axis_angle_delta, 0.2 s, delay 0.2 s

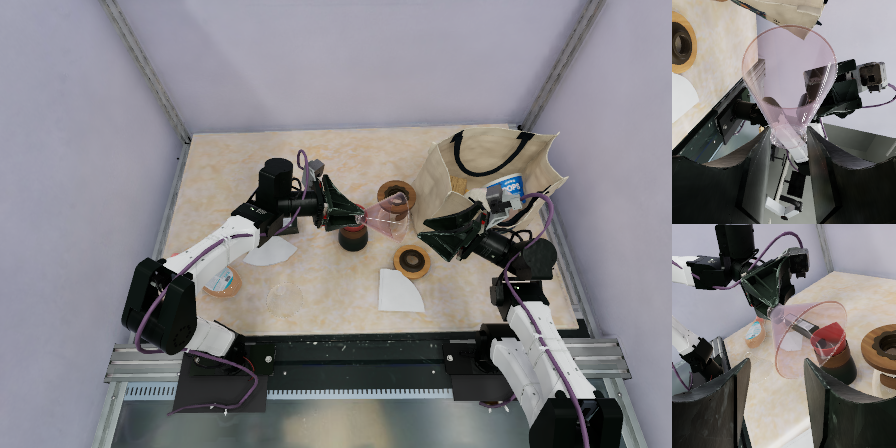R 209 -148 277, 48 86 19, 83 -38 -40, 47. L 263 1 250, 19 -95 -25, 9 -24 97, 31. Camera -172 16 942, 51 4 -86, 0 -100 -4

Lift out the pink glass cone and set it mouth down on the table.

right position: -1.3 -0.3 -0.1; rotation: -0.03 0.38 0.93 3.3; gripper: 4.8
left position: -3.2 1.0 -3.8; rotation: 0.99 0.11 -0.03 21.1; gripper: 0.0
